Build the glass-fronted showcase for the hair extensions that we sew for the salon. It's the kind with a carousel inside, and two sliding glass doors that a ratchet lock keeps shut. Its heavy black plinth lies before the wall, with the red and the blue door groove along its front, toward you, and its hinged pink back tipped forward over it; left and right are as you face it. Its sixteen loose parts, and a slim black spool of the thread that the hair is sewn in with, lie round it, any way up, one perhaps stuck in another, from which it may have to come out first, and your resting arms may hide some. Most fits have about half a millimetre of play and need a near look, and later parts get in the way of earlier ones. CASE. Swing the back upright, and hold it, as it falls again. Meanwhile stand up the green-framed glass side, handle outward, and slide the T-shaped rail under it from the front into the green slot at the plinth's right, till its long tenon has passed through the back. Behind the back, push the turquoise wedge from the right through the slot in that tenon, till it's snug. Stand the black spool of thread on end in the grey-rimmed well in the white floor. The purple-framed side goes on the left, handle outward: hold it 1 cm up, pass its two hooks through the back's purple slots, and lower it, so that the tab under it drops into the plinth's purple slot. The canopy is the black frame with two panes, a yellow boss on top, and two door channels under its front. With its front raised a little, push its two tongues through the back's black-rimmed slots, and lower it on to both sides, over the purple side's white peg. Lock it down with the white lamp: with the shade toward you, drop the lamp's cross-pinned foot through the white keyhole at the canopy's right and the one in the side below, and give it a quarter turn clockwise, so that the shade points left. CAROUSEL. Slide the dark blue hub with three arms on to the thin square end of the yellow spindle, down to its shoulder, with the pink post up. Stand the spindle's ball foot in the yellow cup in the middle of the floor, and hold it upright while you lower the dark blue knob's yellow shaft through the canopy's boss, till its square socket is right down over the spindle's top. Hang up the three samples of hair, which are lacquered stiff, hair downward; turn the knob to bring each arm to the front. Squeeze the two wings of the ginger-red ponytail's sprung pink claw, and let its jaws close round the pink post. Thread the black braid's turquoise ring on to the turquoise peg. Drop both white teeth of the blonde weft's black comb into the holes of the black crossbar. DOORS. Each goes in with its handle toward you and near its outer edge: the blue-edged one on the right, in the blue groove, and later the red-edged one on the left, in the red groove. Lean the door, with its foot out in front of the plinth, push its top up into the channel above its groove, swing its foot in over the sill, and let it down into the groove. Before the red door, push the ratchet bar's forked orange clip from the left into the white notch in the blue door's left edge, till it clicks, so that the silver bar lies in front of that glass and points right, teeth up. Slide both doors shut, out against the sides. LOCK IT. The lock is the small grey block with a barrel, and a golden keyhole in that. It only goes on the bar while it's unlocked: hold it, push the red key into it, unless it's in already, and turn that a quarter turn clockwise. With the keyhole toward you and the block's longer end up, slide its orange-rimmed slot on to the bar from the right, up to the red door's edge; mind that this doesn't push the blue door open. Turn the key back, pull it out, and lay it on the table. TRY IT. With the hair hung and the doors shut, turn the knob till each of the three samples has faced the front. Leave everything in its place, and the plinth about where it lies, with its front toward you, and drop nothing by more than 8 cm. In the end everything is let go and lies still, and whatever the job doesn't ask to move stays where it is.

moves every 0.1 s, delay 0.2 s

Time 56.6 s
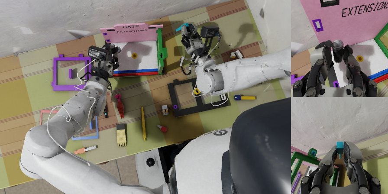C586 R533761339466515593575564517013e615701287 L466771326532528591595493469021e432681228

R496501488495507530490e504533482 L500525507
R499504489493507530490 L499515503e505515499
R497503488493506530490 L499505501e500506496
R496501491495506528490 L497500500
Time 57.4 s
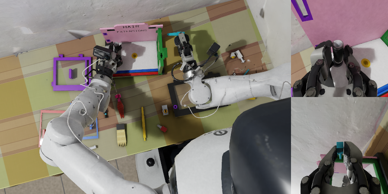C586 R530762333474505596503600496013e614720276 L466779329532525591595494468021e437692232

R493499519501488500490
R499497514501493500490
R501497506
hold
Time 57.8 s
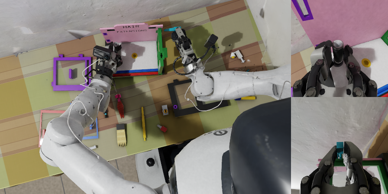C586 R528762339464504593502600496013e616720276 L466779329532525591595494468021e437692232

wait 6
R498500499
R497500499500501500490
R497499499
R497500500500502500490
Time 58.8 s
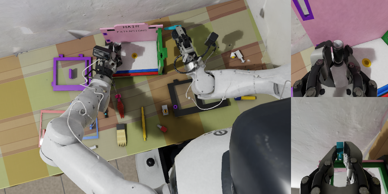C586 R527761339464504593501600496013e616720276 L466779329532525591595494469021e437692232

R497500500
R497501499
R499501500
R499501500
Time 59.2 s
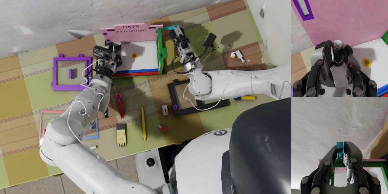C586 R525761339465504594501600496013e614721276 L466779329532525591595494469021e437692232

R498501500e500506495
R498501500e500506495
R497502499
R495502499
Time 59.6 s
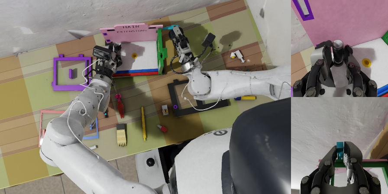C586 R525761339465504594501600496013e613721275 L466779329532525591595494469021e437692232

R495501499
R497501499
hold
hold
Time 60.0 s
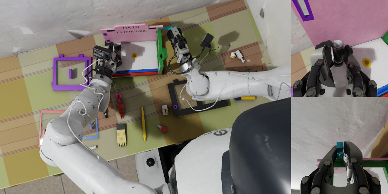C586 R523761338465504594501600496013e612722274 L466779329532525591595494469021e437692232

hold
R497501500
R493500500
R495500500
R496500500
R495500500
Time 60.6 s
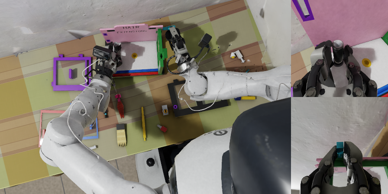C586 R521761338465504594501600496013e610722274 L466779329532525591595494469021e437692232

R494500500
R494500500
R494500500
R495500500
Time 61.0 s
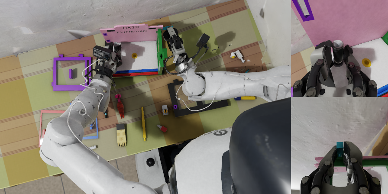C586 R519761338465504594501600496013e609723274 L466779329532525591595494469021e437692232

R498500500500500501514
R498500499500500501512
R498501499500500500509
R498500499
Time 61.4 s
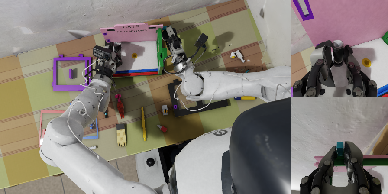C586 R518761339466504594500600496022e607723274 L466779329532525591595494469021e437692232

R498500499
R498500499
R498499499
R498499499
R498500499
R498500499
R498500499
R498499499
R498499499
R498500499
R498500499
R498499499
R498499499
R498499499
R498500499
R506499500500496500500
R513499501500493499500
R521500504501493499500
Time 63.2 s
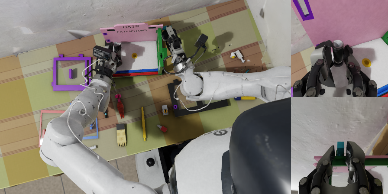C586 R518761338463504593501600496023e610722274 L466779329532525591595494469021e437692232

R521500504501493499500
R514507503500497499500
R506512503
R501511500
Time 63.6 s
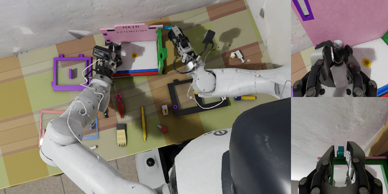C586 R525762339455503589502600497023e617720275 L466779329532525591595494469021e437692232

R497506499
R494503499
R494502499
R496502500
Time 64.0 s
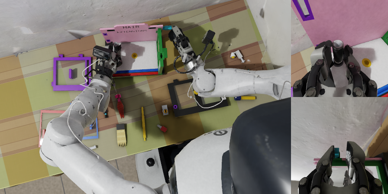C586 R523764339455504589502600497023e616721275 L466779329532525591595494469021e437692232

R497501501
R496501500
R496501500
R495501499
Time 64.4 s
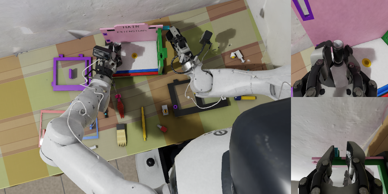C586 R521765339456504590502600497024e614722275 L466779329532525591595494469021e437692232

R494500498
R495500498
R495499498
R495499497
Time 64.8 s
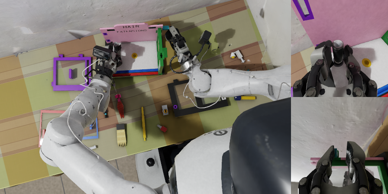C586 R521765340457504590502600497024e613722274 L466779329532525591595494469021e437692232

R495499497
R495499497
R495499497
R495499497
R495499497
R495499497
R495499497
R495499497
R495499497
R495499497
R501499493 L499504500499501500490
R508498489 L499508499
R511500477500505500500 L501506499
R513503472500510500500 L503503499
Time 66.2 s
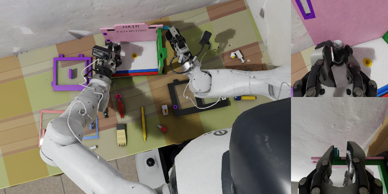C586 R521764337455503589502600497024e613722274 L465781329532526591595494469021e437693232

R503504476499506500500 L502501500
R503503482499506500500 L503501500
R505501483499507500500 L503501500
R502502482499506500500e499515483 L503501500
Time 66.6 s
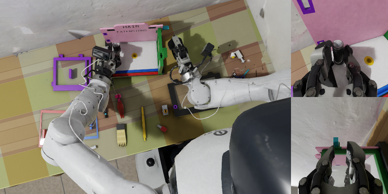C586 R525764329467503594502600498024e613726271 L465782329532526591595494468021e438693232

R503501486500505500500e502517480
R506504489498505500500
R504503492499504500500
R501500496 L500501500
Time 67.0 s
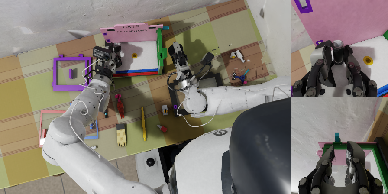C586 R526765323474504596502600496024e612730266 L466782329532526591595494468021e438694232

R501501499e506511485 L500502500
R503501501e508512482
R506506501 L500502500
R504503501
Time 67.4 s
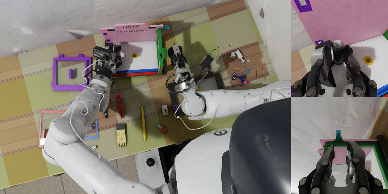C586 R525764321474503597501600497024e612732262 L466782329533526591595494468021e438694232

R502501501
Re505508486 L500501500
Re505510483 L500501501
R504505500
